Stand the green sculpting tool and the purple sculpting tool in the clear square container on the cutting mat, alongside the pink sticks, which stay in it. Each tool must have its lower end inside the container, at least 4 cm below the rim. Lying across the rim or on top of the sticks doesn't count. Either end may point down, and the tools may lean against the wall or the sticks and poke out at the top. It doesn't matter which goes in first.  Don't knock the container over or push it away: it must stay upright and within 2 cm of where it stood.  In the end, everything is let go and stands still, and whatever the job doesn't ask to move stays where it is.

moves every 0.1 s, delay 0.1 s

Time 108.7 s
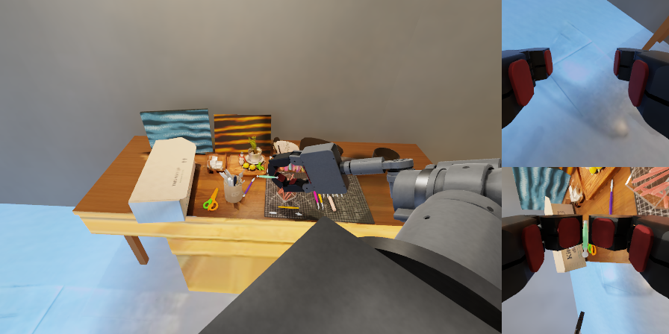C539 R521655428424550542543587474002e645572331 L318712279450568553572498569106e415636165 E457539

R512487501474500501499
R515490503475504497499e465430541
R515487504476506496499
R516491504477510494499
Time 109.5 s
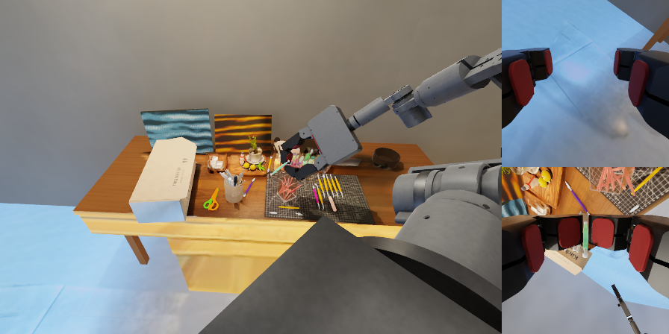C539 R534648430435575515532545416002e618526357 L318712279450568553572498569106e415636165 E457539

R516492504483518491499
R516493503485520492499
R517495502486521492499
R518496503488522493499
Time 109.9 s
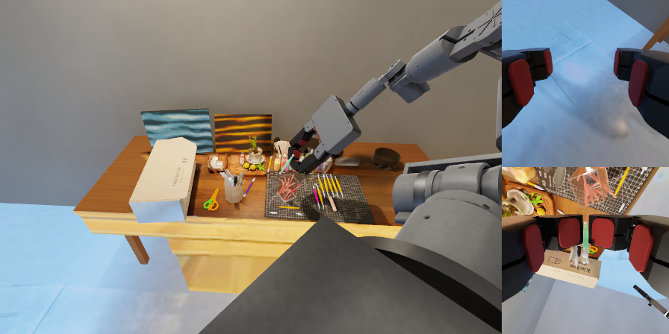C539 R541645432449585513509520402002e604514359 L318712279450568553572498569106e416636165 E457539

R517495504489522493499
R516497503490521494499
R514498502492520495499
R511499503494516496499
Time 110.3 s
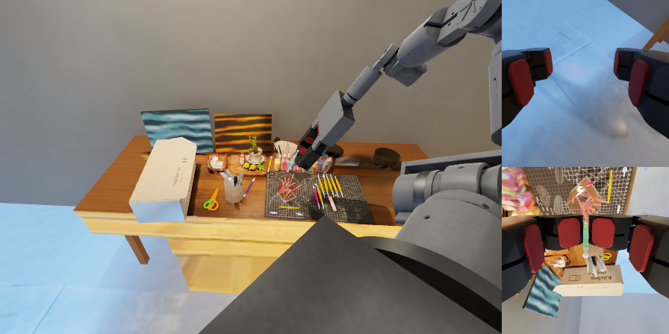C539 R548643433461591513478505403002e593508358 L318712279450568553572498569106e416636165 E457539

R510500502496513497499
R506501501497509498499
R504501501498506498499
R502500501
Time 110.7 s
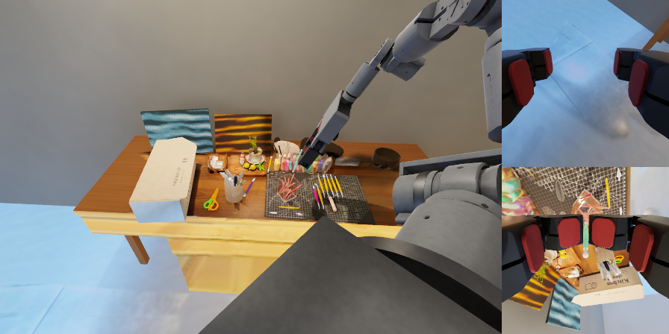C539 R551643434467593514462500408002e588506358 L318712279450568553572498569106e416636165 E457539

hold
hold
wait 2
R505504497
R509507495
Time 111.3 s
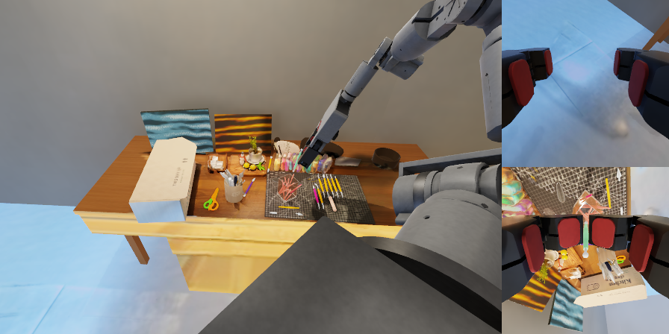C539 R552643434468594514460500408002e587505358 L318712279450569553572498569106e416636165 E457539

R507508496
R504508499
R501512500
R499516500
